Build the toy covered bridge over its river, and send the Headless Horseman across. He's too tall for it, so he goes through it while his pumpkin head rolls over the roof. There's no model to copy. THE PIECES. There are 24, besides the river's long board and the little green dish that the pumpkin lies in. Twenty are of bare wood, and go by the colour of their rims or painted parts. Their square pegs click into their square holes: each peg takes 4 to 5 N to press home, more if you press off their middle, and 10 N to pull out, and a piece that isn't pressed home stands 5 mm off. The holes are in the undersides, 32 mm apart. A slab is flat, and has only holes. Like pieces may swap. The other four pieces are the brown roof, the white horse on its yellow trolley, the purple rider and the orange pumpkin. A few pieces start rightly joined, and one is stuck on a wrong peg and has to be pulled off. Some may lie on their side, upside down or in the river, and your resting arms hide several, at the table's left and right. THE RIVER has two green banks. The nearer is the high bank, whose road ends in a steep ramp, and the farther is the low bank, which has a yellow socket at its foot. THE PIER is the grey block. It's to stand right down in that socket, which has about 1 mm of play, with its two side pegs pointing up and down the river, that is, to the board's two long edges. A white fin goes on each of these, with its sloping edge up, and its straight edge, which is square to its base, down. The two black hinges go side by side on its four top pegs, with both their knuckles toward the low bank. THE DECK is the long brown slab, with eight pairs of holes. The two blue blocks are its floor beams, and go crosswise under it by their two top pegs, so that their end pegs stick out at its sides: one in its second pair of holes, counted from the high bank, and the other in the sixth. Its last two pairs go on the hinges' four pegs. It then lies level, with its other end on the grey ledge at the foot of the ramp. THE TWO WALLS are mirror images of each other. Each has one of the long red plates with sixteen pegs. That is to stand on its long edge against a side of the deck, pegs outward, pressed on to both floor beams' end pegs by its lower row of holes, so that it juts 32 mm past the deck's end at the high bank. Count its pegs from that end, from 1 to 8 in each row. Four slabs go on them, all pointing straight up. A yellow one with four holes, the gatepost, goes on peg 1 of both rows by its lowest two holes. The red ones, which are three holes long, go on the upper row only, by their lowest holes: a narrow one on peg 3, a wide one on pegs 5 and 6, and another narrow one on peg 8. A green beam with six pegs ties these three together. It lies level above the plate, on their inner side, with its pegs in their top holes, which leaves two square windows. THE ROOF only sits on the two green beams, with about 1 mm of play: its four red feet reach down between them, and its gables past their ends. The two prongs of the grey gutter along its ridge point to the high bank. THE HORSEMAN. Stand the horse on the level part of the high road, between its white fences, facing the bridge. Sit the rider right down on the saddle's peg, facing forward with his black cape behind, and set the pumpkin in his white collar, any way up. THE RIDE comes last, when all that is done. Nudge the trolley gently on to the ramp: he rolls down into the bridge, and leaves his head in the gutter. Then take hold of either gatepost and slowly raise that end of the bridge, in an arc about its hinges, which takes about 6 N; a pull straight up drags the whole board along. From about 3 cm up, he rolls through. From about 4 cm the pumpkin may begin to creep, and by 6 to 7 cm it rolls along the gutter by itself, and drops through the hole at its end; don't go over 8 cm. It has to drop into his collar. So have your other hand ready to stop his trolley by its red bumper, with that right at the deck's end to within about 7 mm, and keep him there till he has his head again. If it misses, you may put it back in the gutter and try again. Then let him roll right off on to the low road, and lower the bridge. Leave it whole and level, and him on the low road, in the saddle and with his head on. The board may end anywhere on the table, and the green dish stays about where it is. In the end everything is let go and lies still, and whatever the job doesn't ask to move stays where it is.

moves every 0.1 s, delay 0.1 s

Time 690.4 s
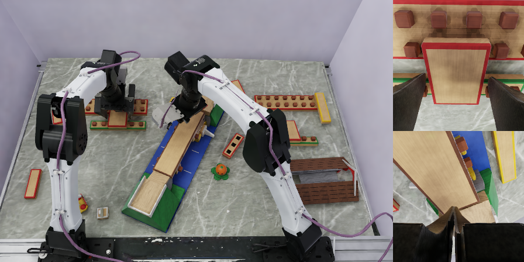C559 R505720391484598507432484571000 L441740403501597523600499501078

L500453502499502500500
L497463512499502500500
L497476519
L498495518496503501500
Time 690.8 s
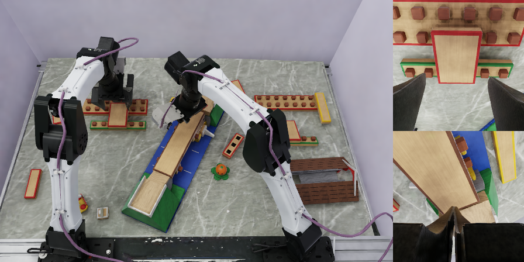C559 R505720391484598507432484571000 L441727409502596527600498500078

L497512510493503502460
L497514506493503501460
L497509505496502501460
L498502505499502500460
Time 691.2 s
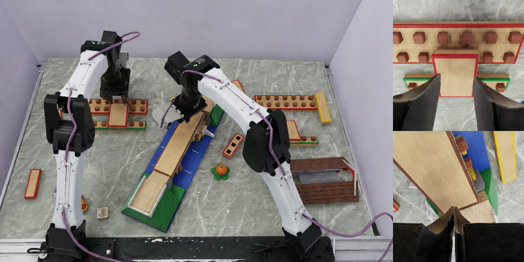C559 R505720391484598507432484571000 L441733414501598522600499499035

L498501503500501500465
L498502501500501500484
L498504501
L498506501
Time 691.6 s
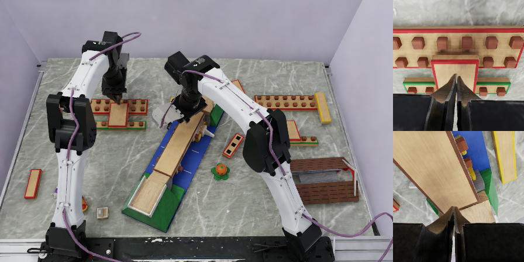C559 R505720391484598507432484571000 L441733414501598522600499499000

L497509501
L497511500
L497508500
L498506500
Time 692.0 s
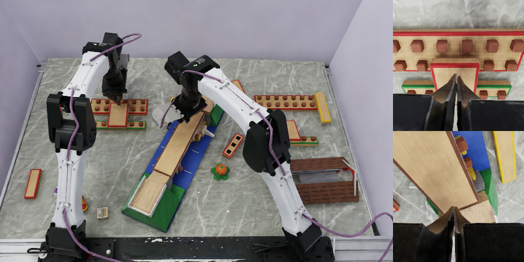C559 R505720391484598507432484571000 L441736414501598522600499499000

L498503500
L498503500
L498503499
L498503499
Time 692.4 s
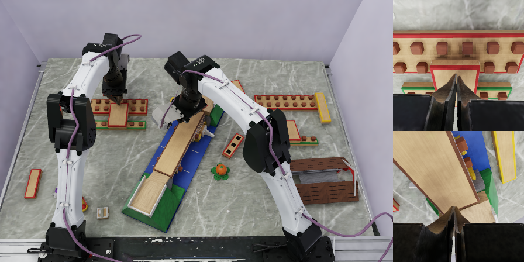C559 R505720391484598507432484571000 L441736415501597522600499498000

L499503498
L499502499
hold
hold
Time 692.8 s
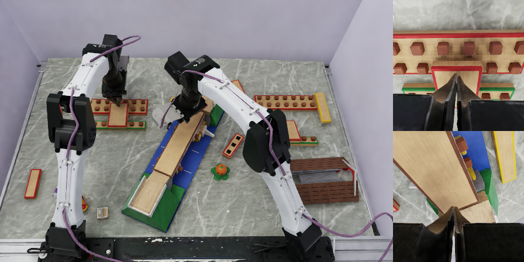C559 R505720391484598507432484571000 L441737414501598521600499498000

hold
L500506497498500501500
L500515495496500501500
L499523493495500501500
L500526493494500501500
L499531492493500501500
L499534491492500501500
L499537490492500501500
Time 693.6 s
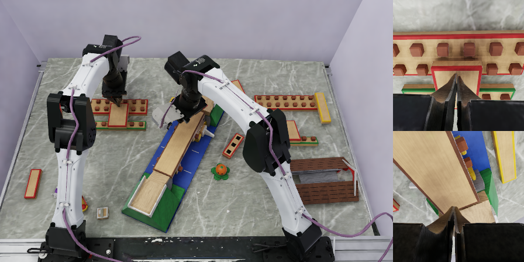C559 R505720391484598507432484571000 L441738414501598521600499498000

L499540488491500501500
L499541487490500501500
L499544486489500501500
L499545485489500502500
L499545485489500502500
L499544486489500502500
L499545486489500501500
L499545486489500501500
L499544485489500502500
L499544485489500502500
L498544486489500502500
L499544485489500501500
L499544485489500501500
L499544485489500502500
L499544485489500502500
L499544485489500502500
L499544485489500501500
L499543485489500501500
L499543485489500502500
L499543485489500502500
L500500500500500500500
hold
L500500499
L500500499
L500499499
L500498499
L500498499
L500498499
L500498499
L500498499
L500498499
L500498499
L500498499
L500498499
L500498499
L500493499
L500487498
L501481497
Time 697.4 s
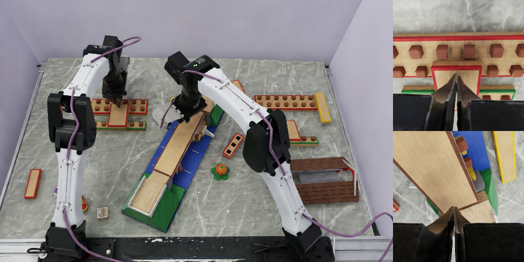C559 R505720391484598507432484571000 L441738414501598521600499497000

L503476498
L503480498
L502486498
L502493496
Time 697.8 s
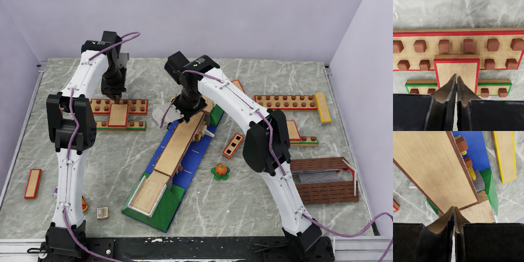C559 R505720391484598507432484571000 L441734415502598522600499497000

L502494496
L502493498
L502493498
L501493499
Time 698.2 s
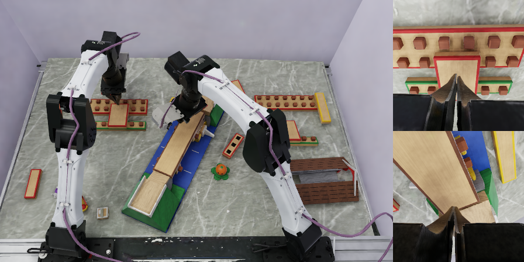C559 R505720391484598507432484571000 L441733414501598520600499497000

L501495500
L500496501
L500497501
L500497501
